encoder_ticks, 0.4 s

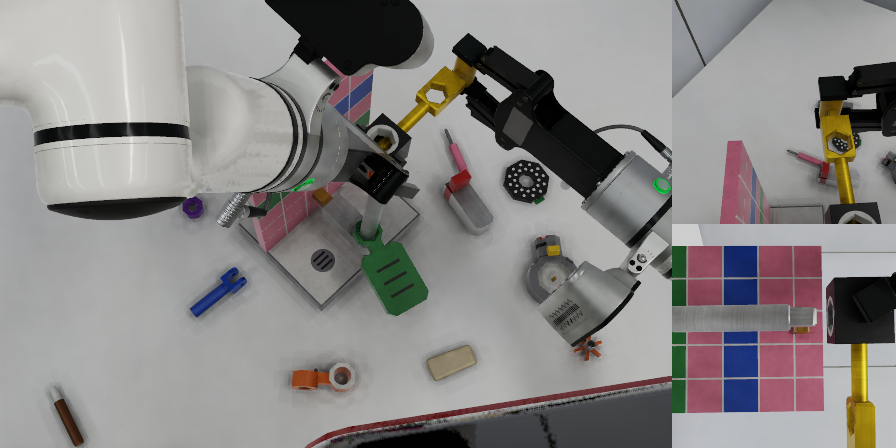R joints -5 112 -109 -74 -27 -38 -49, 423 -104 276, 80 60 2, -2 -1 100, 38. L joints -86 -71 154 105 -69 -46 316, 359 -15 284, 32 -40 -86, -80 -60 -2, 30. Camera 100 55 831, 35 -6 -93, -16 -99 0
1986,3319,805,1210,1745,1612,1486,38,1071,1235,3805,3246,1266,1524,5640,30

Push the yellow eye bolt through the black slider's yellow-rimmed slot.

1976,3324,798,1197,1741,1621,1483,0,1071,1235,3805,3246,1266,1524,5640,0
